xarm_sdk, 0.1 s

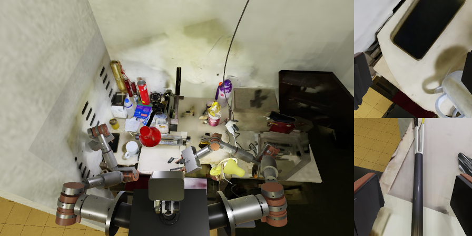R 295 -28 145, -18 73 -66, 97 23 0, 52. L 457 466 141, 26 5 -97, 62 -77 13, 72. Camera -181 -47 1373, 57 2 -82, 1 -100 -2
right.set_servo_cartesian([295.4, -27.5, 145.3, -179.9, -48.7, 103.4])
right.set_gripper_position(614)
left.set_servo_cartesian([457.4, 465.8, 141.5, 172.5, -13.2, 40.4])
left.set_gripper_position(849)

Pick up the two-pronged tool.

right.set_servo_cartesian([295.8, -27.0, 143.2, -179.9, -48.7, 103.4])
right.set_gripper_position(344)
left.set_servo_cartesian([457.3, 465.8, 141.5, 172.4, -13.3, 40.4])
